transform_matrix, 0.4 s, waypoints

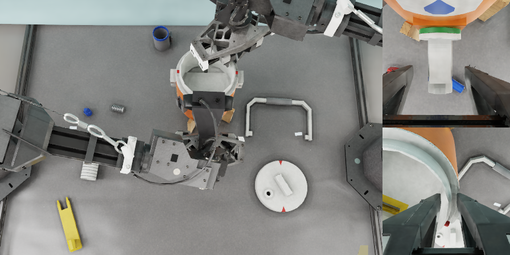R 169 -79 213, 0 -1 -100, 51 -86 1, 14. L 38 -34 93, 48 0 -88, -2 -100 -1, 48. Camera -145 -12 810, 28 1 -96, 2 -100 0
right matrix: 0.859 0.511 -0.002 0.169 0.511 -0.859 -0.007 -0.079 -0.005 0.005 -1.000 0.213; gripper: 0.014
left matrix: 0.876 -0.017 0.482 0.038 -0.018 -1.000 -0.002 -0.034 0.482 -0.008 -0.876 0.093; gripper: 0.048

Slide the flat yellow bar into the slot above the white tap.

right matrix: 0.861 0.509 0.001 0.169 0.509 -0.861 -0.005 -0.080 -0.002 0.005 -1.000 0.255
left matrix: 0.905 0.023 0.426 -0.001 0.023 -1.000 0.007 0.003 0.426 0.003 -0.905 0.122; gripper: 0.056
